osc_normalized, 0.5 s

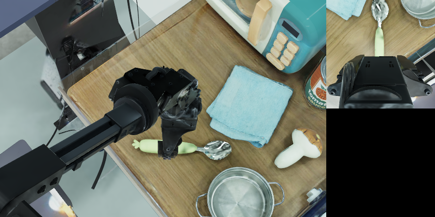R 258 69 87, -1 0 -100, -63 -78 1, 50. Camera 113 -118 771, 22 30 -93, 81 -59 0

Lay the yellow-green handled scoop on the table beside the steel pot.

done
